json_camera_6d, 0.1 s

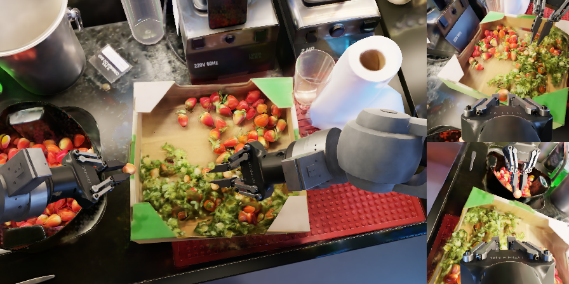R -2 61 663, -70 16 69, -23 -97 0, 14. L -153 50 675, 53 -7 84, 45 87 -20, 15. Camera 755, -1 -35 -94
{"right": {"position": [-0.002, 0.061, 0.663], "rotation": [-0.674, 0.157, -0.722, -0.226, -0.974, 0.000], "gripper": 0.014}, "left": {"position": [-0.153, 0.050, 0.675], "rotation": [0.721, -0.484, -0.497, 0.445, 0.872, -0.204], "gripper": 0.015}}

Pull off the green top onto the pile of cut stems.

{"right": {"position": [-0.002, 0.088, 0.683], "rotation": [-0.716, 0.168, -0.677, -0.230, -0.973, 0.001], "gripper": 0.010}, "left": {"position": [-0.230, 0.042, 0.679], "rotation": [0.678, -0.670, -0.302, 0.628, 0.742, -0.235], "gripper": 0.012}}
